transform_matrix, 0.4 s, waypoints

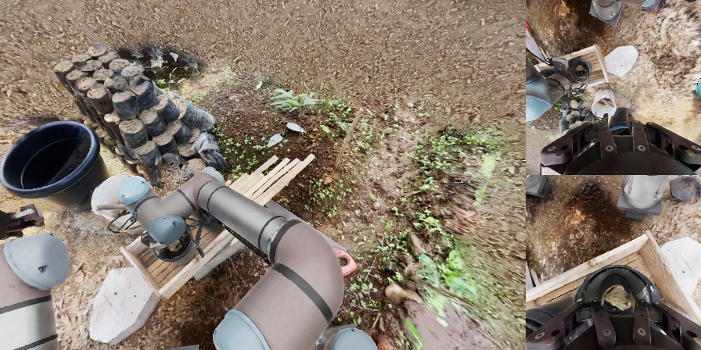R 372 233 211, -9 -7 -99, -21 98 -5, 54. L 314 460 538, 41 10 -91, -38 92 -7, 40. Camera 4 -24 1112, 56 -6 -83, -12 -99 0
right matrix: -0.973 -0.212 -0.088 0.372 -0.207 0.976 -0.069 0.233 0.100 -0.049 -0.994 0.211; gripper: 0.054
left matrix: -0.826 -0.385 0.411 0.314 -0.379 0.920 0.098 0.460 -0.416 -0.075 -0.906 0.538; gripper: 0.040

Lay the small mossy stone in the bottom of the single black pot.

right matrix: -0.975 -0.206 -0.088 0.372 -0.200 0.977 -0.069 0.232 0.100 -0.049 -0.994 0.209; gripper: 0.069
